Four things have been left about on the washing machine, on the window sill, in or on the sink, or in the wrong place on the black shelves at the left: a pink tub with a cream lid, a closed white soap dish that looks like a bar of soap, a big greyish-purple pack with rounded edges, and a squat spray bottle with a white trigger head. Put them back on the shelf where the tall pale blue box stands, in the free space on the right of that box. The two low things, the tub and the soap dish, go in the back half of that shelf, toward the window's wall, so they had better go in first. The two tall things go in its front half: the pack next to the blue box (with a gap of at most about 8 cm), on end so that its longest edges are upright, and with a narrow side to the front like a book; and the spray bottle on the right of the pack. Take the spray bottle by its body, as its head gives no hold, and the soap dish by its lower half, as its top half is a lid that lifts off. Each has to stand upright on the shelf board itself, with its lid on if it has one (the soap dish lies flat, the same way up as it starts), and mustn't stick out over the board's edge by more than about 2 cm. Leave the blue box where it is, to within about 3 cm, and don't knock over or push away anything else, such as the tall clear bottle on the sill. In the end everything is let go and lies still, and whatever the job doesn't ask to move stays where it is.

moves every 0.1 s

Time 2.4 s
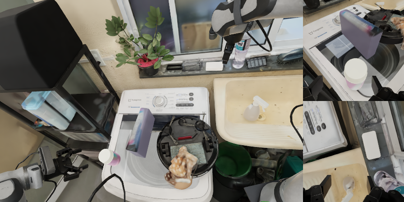C549 R560640415495599515543488590069e574534293 L383667313563559551557509418088e375570180

R488522547497481493500 L499536494503509498500
R487522545498483494500 L498530496502506499500
R489515535498488496500 L497520499502504499500
R489513531499491498500 L496515501502503500500
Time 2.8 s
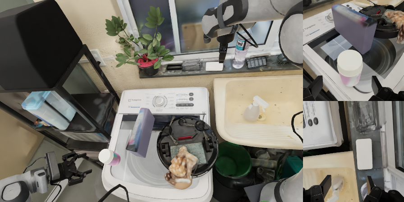C549 R558647426500599513528487595069e568540305 L383675311567557548553509416088e368573183

R491509528499493499500 L496512502
R492507525499494500500 L496510503
R493506523499496501500 L496508503
R494505520499497501500 L496506504
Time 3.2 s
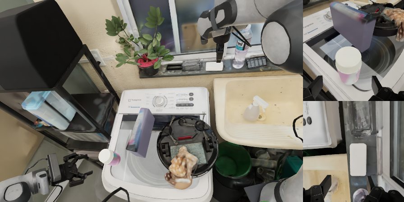C549 R556650432501599513524487596069e565543311 L383678311567557547552509415088e367573184

R495504517 L496505504
R495503515 L497504505
R495502513 L497504505
R495501513 L497503505e493513497
